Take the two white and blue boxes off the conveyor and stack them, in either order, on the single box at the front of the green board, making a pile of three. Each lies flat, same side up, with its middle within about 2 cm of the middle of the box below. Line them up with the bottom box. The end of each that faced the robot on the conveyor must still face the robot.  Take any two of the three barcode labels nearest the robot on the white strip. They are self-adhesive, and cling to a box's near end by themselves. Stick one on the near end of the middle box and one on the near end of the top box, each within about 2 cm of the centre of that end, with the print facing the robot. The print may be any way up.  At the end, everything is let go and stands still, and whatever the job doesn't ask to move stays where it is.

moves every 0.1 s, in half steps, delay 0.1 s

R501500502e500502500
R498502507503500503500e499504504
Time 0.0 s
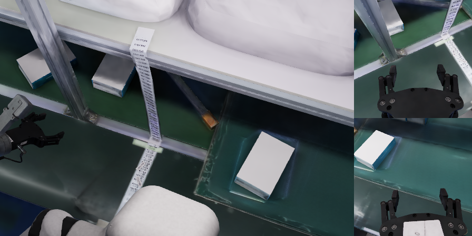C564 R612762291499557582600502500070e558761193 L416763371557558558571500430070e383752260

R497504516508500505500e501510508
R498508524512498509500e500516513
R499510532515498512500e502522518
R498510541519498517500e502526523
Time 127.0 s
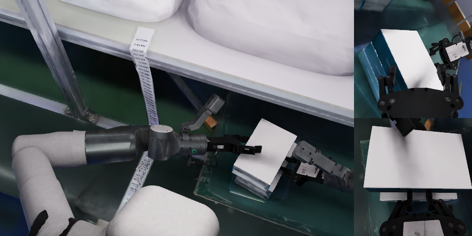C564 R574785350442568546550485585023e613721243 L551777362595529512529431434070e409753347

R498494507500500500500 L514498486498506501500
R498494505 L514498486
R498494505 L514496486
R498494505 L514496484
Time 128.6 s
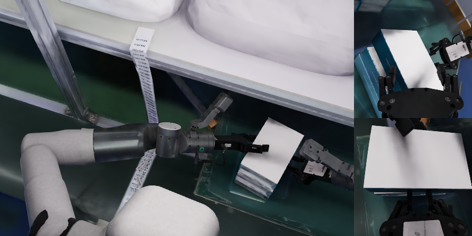C564 R578785351443568546551486585023e613721243 L555777363595530511529431434070e413754348

R491494505 L505496485
R491494503 L507498485
R491494503 L507498485
R491494503 L505498485
R491494503 L505496485
R491494503 L507496485
R491494503 L507498485
R491494503 L505498485
R491494503 L505496485
R491494503 L505496485
R488502502503496501500 L504504482499502498500
R487508500503494501500 L501510478499500498500
R486516497501494502500 L499514475
R484516497 L499512475497500499500
R487514500 L501510478
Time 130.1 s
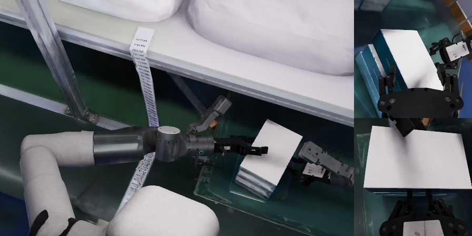C564 R577788351442568545549485586023e613721244 L555779362595529514531431434070e413755347

R487512500 L503508480
R490508502 L503506484
R492506501 L503506486
R496504499 L498504490
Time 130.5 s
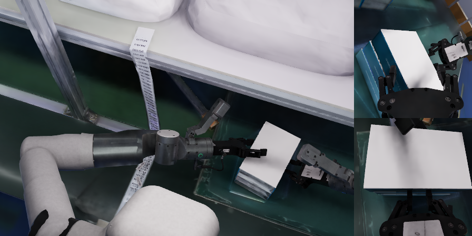C564 R577790350442568545549485586023e613722244 L554781362595529514531431434070e412756347

R501502497 L494502494
R505500496 L489502498
R509502495 L486504503
R516496492 L482500509
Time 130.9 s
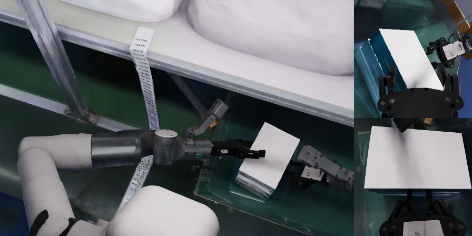C564 R577790349441567545548485586023e613722243 L553781361595528512529431434070e411755346

R521492488 L481492511
R522484490 L481486511498500501460
R519482489 L483482511500500500460
R515478488 L481480507500500500462
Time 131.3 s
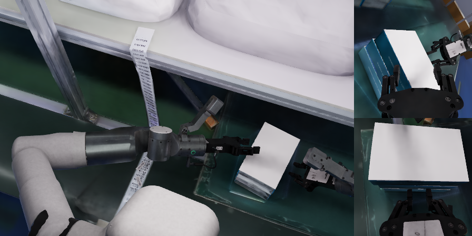C564 R581788347441567545548485586023e613721241 L549778363595528511529430434040e408753346

R512476485 L482478502500500500480
R509476484 L482476502500498500491
R509476484 L482478502
R509476484 L481478500
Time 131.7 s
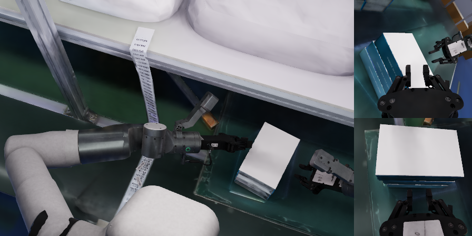C564 R582783344441567544548485586023e612720237 L546773363595528512529430435021e404751346

R507486491 L488488502
R504496499 L494498502
L497502503
hold
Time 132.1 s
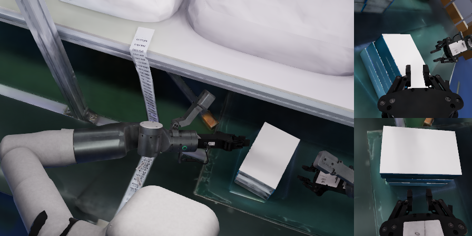C564 R583781343441567545549485586023e612720236 L544771363595528512529430435021e402749345

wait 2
L495510504501498504500e498498501
L484532508508496510500e491492499
L464560511514494516500e482484496
L442584517519490523500e470476494
L422600520525488529500e464468489
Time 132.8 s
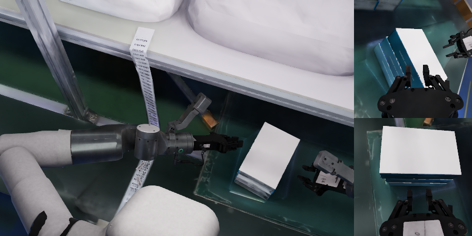C564 R583781343441567545549485586023e612720236 L537782366591537520539440430021e399746344

L403606520529488532500e459464487
L385604518529486532500e455460480
L371596513529486532500e453456475
L365584502527488528500e451456471
